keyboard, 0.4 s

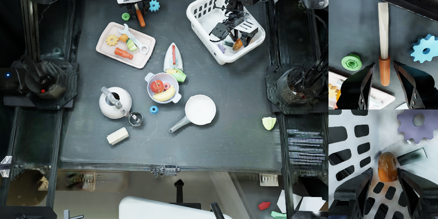R 315 840 470, 28 88 -38, -51 47 72, 43. L -104 857 612, 3 100 -7, 95 -1 31, 34. Camera 870, 0 97 22, 100 0 0

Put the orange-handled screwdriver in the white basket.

R> a6 r8 i1 j1 x25 L> d4 r38 w6 i2 e1 l2 x28
